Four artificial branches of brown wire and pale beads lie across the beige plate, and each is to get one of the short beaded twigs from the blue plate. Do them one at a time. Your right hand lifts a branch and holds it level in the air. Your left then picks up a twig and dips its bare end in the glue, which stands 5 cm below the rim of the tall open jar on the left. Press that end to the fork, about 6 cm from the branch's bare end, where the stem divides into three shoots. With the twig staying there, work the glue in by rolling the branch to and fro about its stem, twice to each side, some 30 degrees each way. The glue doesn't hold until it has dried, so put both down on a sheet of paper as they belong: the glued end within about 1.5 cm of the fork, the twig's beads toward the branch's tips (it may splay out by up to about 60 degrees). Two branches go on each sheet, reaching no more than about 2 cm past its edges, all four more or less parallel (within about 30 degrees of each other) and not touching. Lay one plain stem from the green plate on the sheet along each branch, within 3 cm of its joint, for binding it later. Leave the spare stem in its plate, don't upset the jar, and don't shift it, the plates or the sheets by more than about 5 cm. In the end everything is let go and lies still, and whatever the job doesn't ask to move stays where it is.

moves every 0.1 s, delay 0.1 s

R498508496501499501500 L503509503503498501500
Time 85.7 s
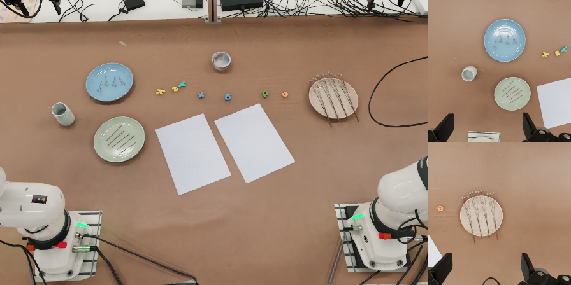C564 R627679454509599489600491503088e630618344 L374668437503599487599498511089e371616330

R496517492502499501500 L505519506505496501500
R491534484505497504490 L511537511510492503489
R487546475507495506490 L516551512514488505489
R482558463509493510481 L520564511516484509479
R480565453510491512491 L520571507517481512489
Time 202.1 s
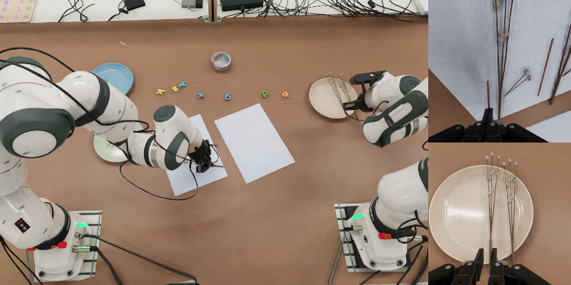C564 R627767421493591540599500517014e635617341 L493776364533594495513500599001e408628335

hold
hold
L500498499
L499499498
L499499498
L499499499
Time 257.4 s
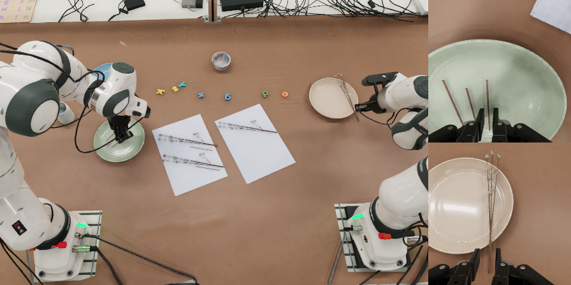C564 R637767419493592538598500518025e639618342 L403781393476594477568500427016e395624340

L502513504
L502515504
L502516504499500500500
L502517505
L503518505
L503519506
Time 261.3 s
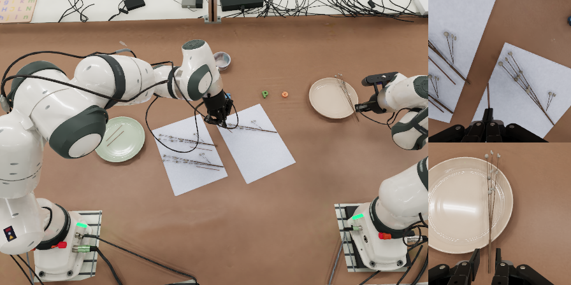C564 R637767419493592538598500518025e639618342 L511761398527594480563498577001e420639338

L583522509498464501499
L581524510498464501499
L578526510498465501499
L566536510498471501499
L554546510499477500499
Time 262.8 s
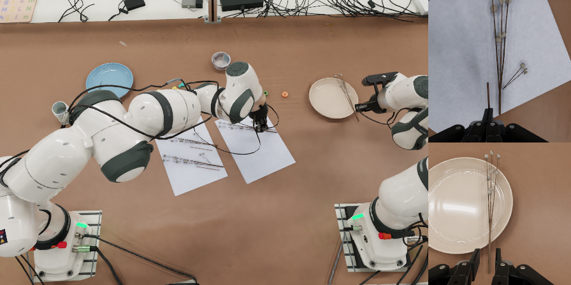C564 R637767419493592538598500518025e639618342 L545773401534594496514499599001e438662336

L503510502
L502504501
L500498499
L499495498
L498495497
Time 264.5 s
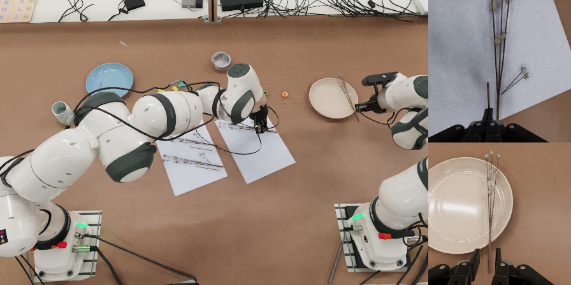C564 R637767419493592538598500518025e639618342 L545775401533594495513501599001e439664337

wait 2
L501501501
L501501502
L506506503501502499499
L511512505501503499499
L511517505501504499499
L511522506501504499499
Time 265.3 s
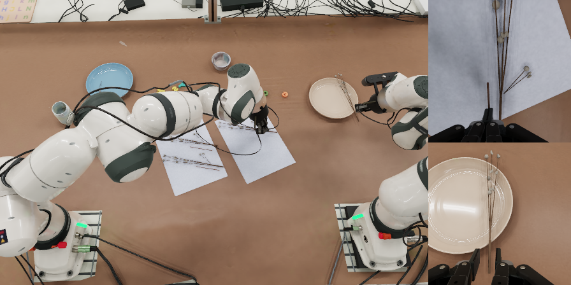C564 R637767419493592538598500518025e639618342 L546776400533594494514501599001e439665337

L510523507501503499499
L509522508
L506517508
L502512507
L503508507501501499514
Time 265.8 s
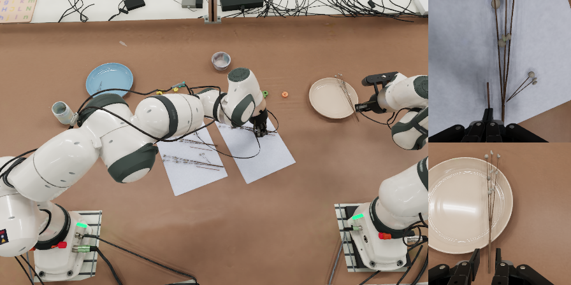C564 R637767419493592538598500518025e639618342 L545781400533594494516501599001e440667338

L503507506501501499508
L504506505501501499508
L504506505
L504498505
L504490505
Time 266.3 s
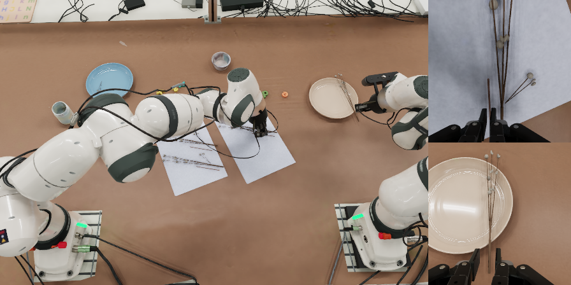C564 R637767419493592538598500518025e639618342 L545781400533594494517501599009e439666338

L500471506
L496453506501502500500
L478449511501506503500
L458454513501510507500
L433470519502515511500
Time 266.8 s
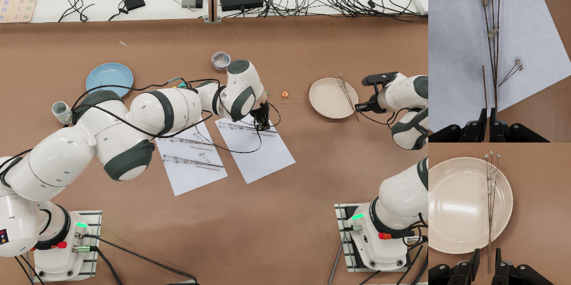C564 R637767419493592538598500518025e639618342 L544768403533594494520499598009e437661338

L418485523503518514500
L409494525504520515500
L407498525505520515500
L408497524505521514500
L409496522506521514500
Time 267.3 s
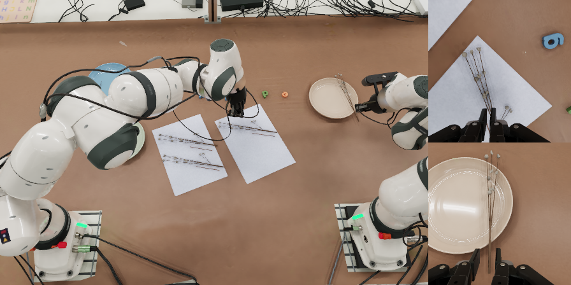C564 R637767419493592538598500518025e639618342 L515766414517598494542499591009e429649339

L409494522506521513500
L410493522507521513500
L410492523508521512505
L411492524509521511505
L413492525510521510506
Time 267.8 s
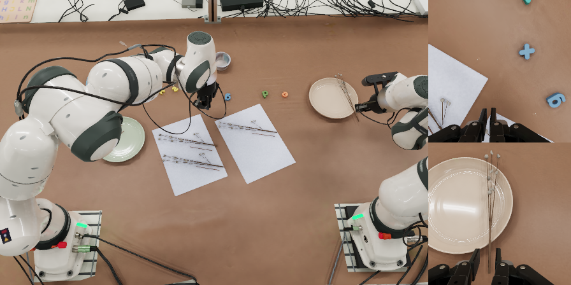C564 R637767419493592538598500518025e639618342 L482766423500600500565500576014e422640339

L413492525510521510500
L414492525510521509500e466472498
L414491526511521508500e465473498
L415490526511521507500
L415489526511521506500
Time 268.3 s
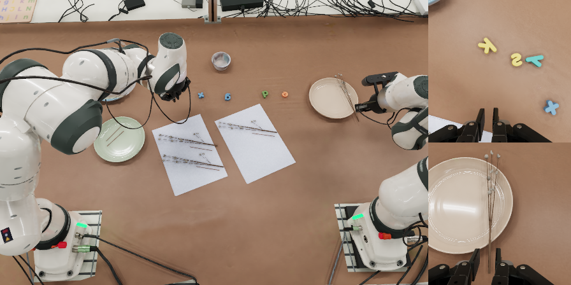C564 R637767419493592538598500518025e639618342 L451766434490598515582500557015e413633338

L416489525512521506500
L417489525512521505500
L418490525512521505500
L418490526512521504500
L419490527513521503500
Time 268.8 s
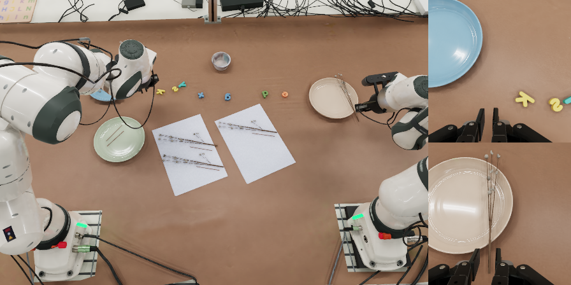C564 R637767419493592538598500518025e639618342 L419765443488594533594500533015e403628340

L419490527513521503500
L419489528513521502505
L420489528513521502505
L427494528512520501506
L432499527511519500500
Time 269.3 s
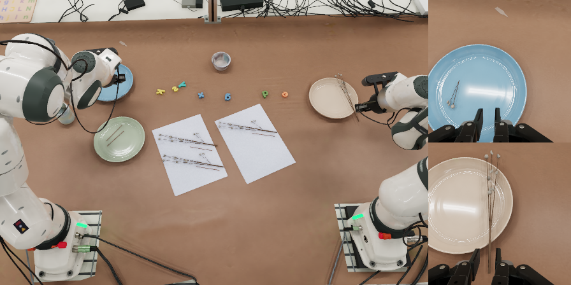C564 R637767419493592538598500518025e639618342 L388764453496586550600500508020e390628348

L449514522509514500500
L464529519507510500500
L484536514504507500500
L500539511501505500500
L505528513500504501500
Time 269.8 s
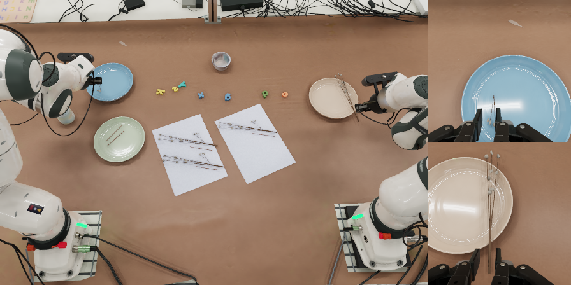C564 R637767419493592538598500518025e639618342 L373770454503582557600499496021e377632358

L503516515
L499506516
L498501514
L497501512
L497503510
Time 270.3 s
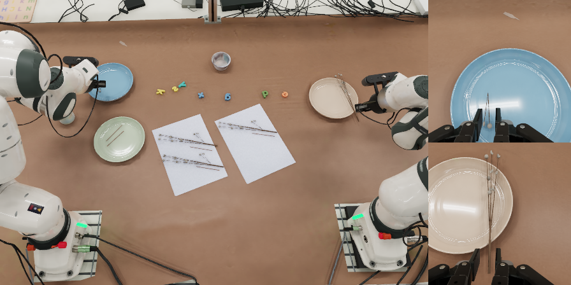C564 R637767419493592538598500518025e639618342 L374773457504582557600499494021e379636362

L496505506
L496505503
L497504501
hold
hold
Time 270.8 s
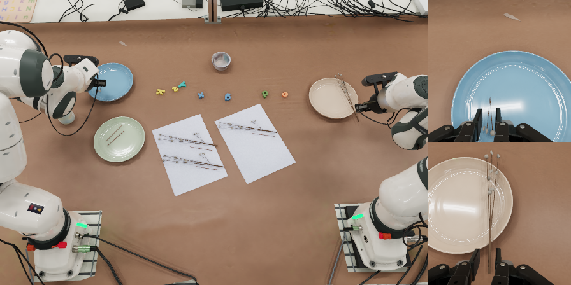C564 R637767419493592538598500518025e639618342 L373775458503582557600501493021e379637364

L501498499
L501498499
L501498499
L501498499
L501498499
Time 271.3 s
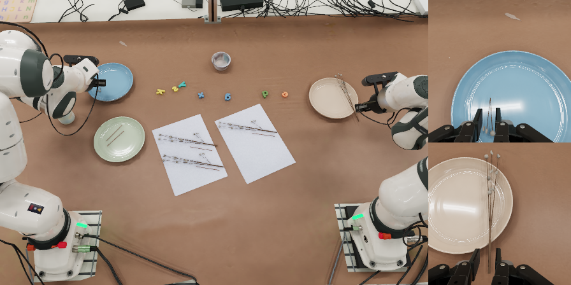C564 R637767419493592538598500518025e639618343 L373775459503582557600500494021e379637364

L501498499
L501498499
L501498499
L501498499
L501498499
L501498499
L501498499
L500498499
L500498499
R500505497 L500503505
R499511494 L500508511
R499518492 L500513511
R497524489 L500518510
R498525492 L499522507
R501524496 L498525505
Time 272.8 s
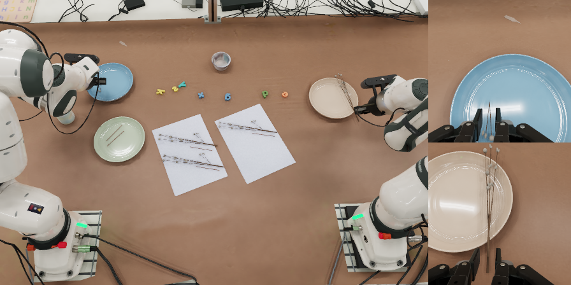C564 R637772418493592538598500518025e636620347 L374775460503582557600500494021e379638364

R501520500 L498522501
R500516503 L498517499
R500509503 L499513500
R499505501 L499511501
L499510501
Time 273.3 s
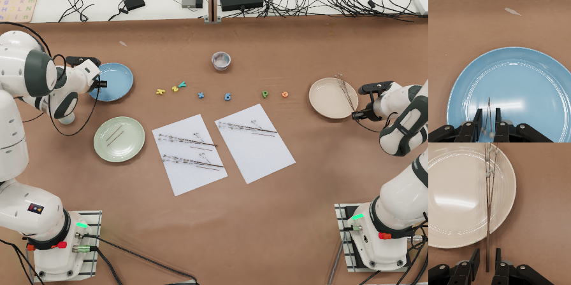C564 R637778417493593537598500518025e633624355 L374778459503583556600501494021e379640366

L498510501e498508508
L498510501e498508508
L498510501
L497509501
R500500497 L497507501
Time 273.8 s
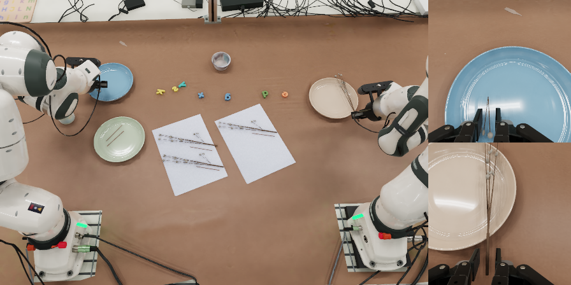C564 R637777418493592538598500518025e632624356 L374779459504582557600499494021e379640367

R499500497 L498504502
R500500497 L499501502
L500498503
L500497503
L501497503
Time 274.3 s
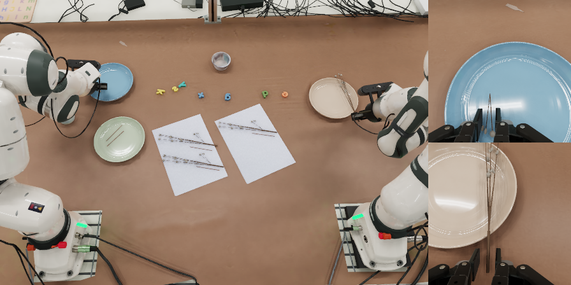C564 R637778417493592538598500518025e632625356 L373781459504582557600500494021e379642368

L500498501
hold
hold
hold
R500499501500500500475
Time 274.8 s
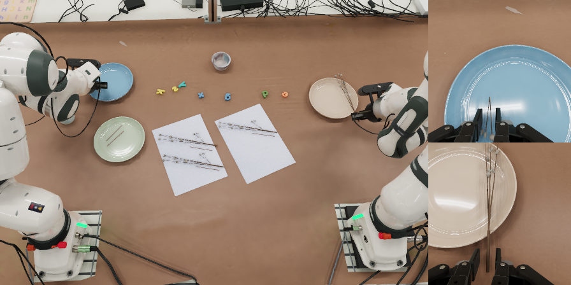C564 R637778417493592538598500518025e632625356 L373780460504582558600500494021e379642368

R500499501500500500475
R500499501500500500477 L500501499
R500499501500500500492 L500503499
L500504500
L500505500
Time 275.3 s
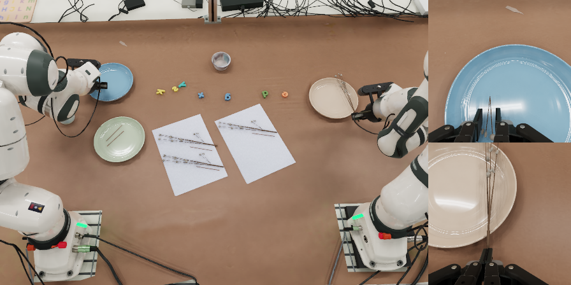C564 R637778417493592538598500518003e633623354 L373781459504582557600500494021e379642368

R500491501 L500506501
R500483501500500499497 L500507501501499500500
R499468505499499497497 L500509501
R498454508498498495497 L500510502e500509507
R481450510498495493497 L502510502e500509507
R466450511498492492497 L502511502
R444461510497489490497 L501513501
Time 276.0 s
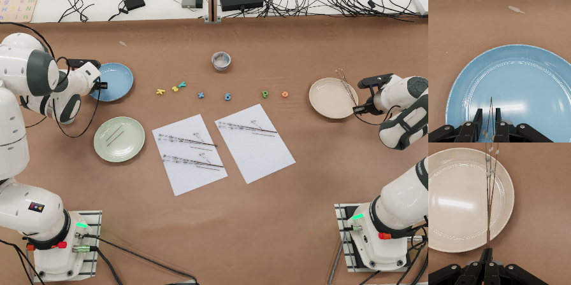C564 R634767420497593536597495522003e635618342 L373781460503582558600500495021e379643369

R430473509497487487497 L501514500
R421482509496486487497 L501514500501501500479
R418488511496485487497 L501514500501501500479
R419488512495486489497 L501515500500500500480
R419487511495488490497 L499515500500500500493
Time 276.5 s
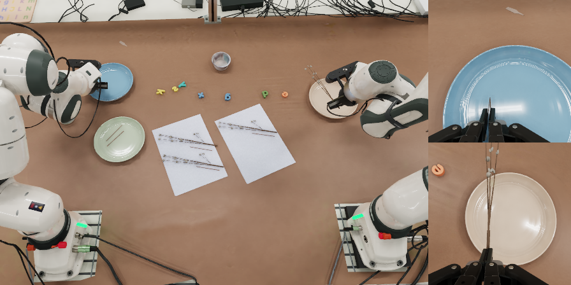C564 R605759420503595531590484541003e634614329 L373781460503581559600500494006e378643369

R419483509495489493497 L498515500499500500495
R420481507494489496497 L498515500499500501495
R421478505494490499497 L498507500499499502495
R422476504493491501497 L498500500499498503495
R423472502494492503497 L496483497496497507495e513481481
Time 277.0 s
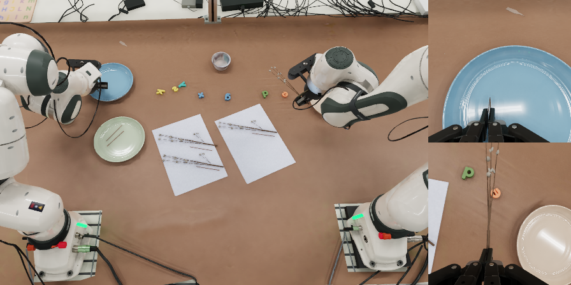C564 R575750419501597525583485554003e628614328 L373781460503581559600500495006e379642367

R422469500494492505497 L494466494493497511495e521467464
R423466497495493506497 L492456486488502514495
R424464495496493507497 L491447480486507514495
R425462493497492508497 L488448473484512514495
R425460492498491508497 L484453467483516513495
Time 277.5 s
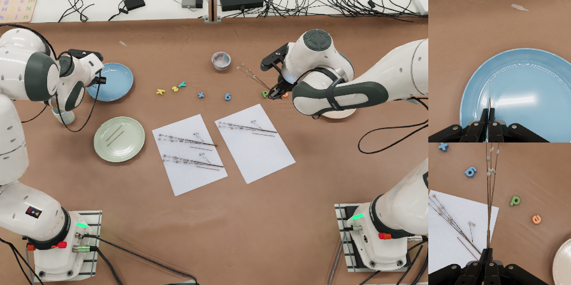C564 R547736415488597520578497563003e625614327 L370771460491588547598515490006e382633358

R427457490499490508497 L480459463482520513495
R427455489501489507497 L478463463483523512495
R428453487503488506497 L479467464483525510495
R429451486504487505497 L479469465483527509495
R430451485504486504497 L479472465483527508495
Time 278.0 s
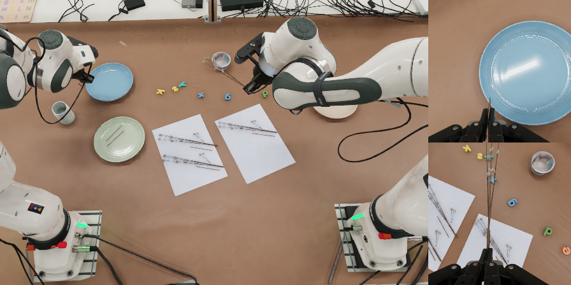C564 R521719408474594520567503574003e623614325 L363759449488595527588523459006e374622344

R431451486505486503497 L481475466484527507495
R438457489504487502497 L482478467484526506495
R444464491503489500497 L482481468484526506495
R457477497502492499497 L482485469484526506495
R467487501501495498497 L481487471484526506495
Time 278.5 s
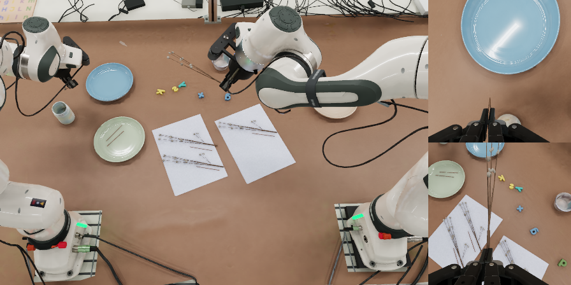C564 R501701401466592521554501584003e621614324 L356753437486599509566516426006e370618336

R478497505500497498497 L480489473485525508495
R486502507 L478490474485525509495
R491504507 L476491475487525512495
R493503506 L474492476488525513495
R494503505 L476496479491521513495
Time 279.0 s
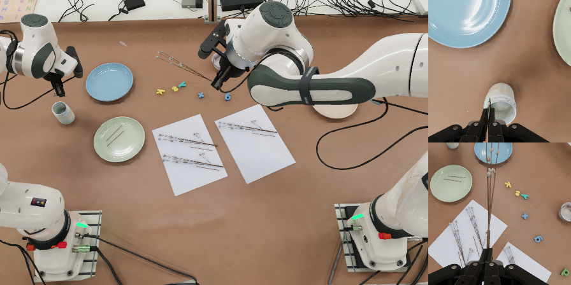C564 R497699401465591520552501585003e618615325 L349752426478598495538503407006e370617333

R494502505 L479500481493519512495
R494502505 L485505485496513509495
R495502504 L490508489498509507495
R497502503 L493505493500506505495
R499501502 L495502498501504503495
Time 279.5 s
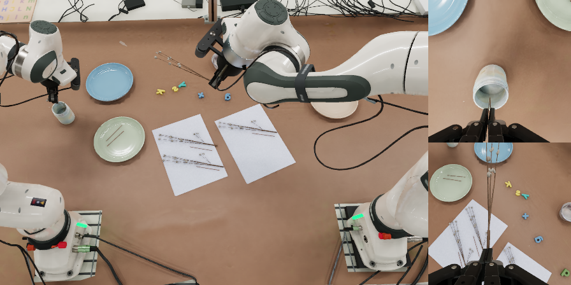C564 R495700402466592519552501585003e616615327 L345754421469595491523498403006e370617333

L496500501502503503495
R502499499 L496499503502502502495
R503498499 L496499503502502502495
R503499499 L496499503502502502495
R503499499 L496499502502501502495
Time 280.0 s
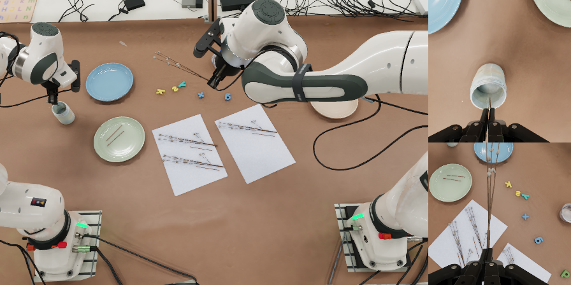C564 R494700402467592520551500586003e615616327 L345754421468594492521498402006e370617333

R503499499 L497499500
R503499499 L498499499
R503499499
R503499499
R503499499
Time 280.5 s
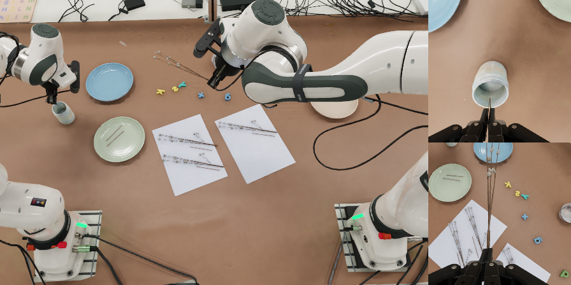C564 R495700402467592520552500586003e616616327 L344755421467594493521500402006e370617333

R503499499 L501498500
R502500499 L501499500
R502501499
R502501499
hold
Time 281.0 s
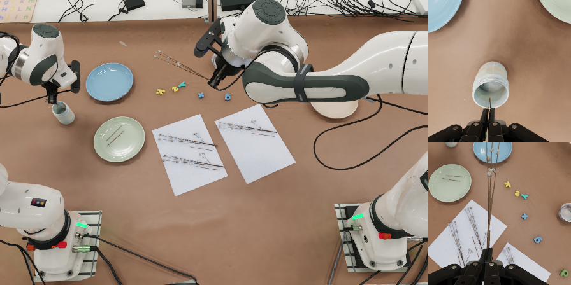C564 R495700402467592520552500585003e616615327 L344754421467594493521500402006e370617333

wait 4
L501502501
L501505502
L501507504
L502509504
L502512504
L502513504
L502515504
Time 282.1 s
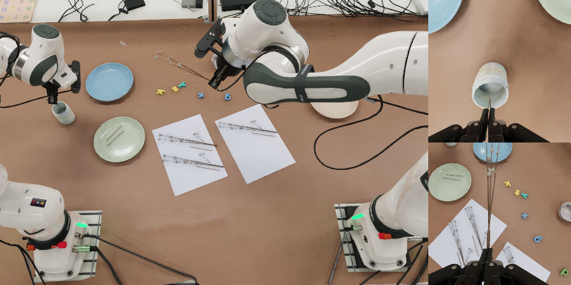C564 R495700402467592520552500585003e616615327 L345755421467594493521500402006e370617333

L502517505
L501517506
L501519506
L501520507
L501520507
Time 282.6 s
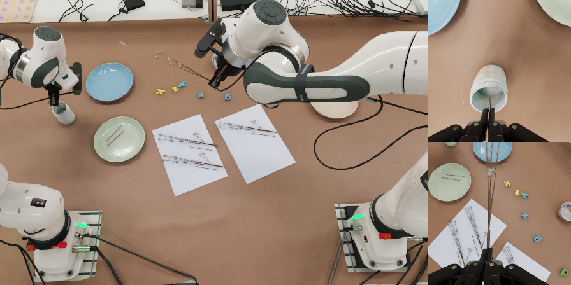C564 R496700402467592520552500585003e616615327 L345757420467594494521501402006e370617334

L500520507
L499520506
L499519506
L498519506
L498520507
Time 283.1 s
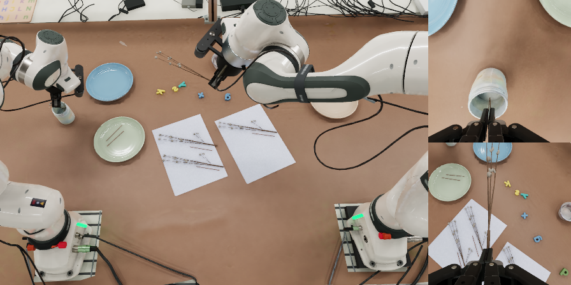C564 R495700402467592520552500585003e616615327 L346760420467594494521501402006e370618336

L498519507
L498520507
L498520507
L498519507
L499519507
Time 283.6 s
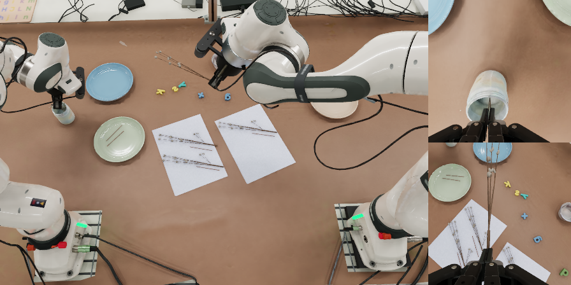C564 R495700402467592520552500585003e616615327 L345763420467594494521501402006e370619338

L499520507
L499519507
L498519507
L498518507
L498518507
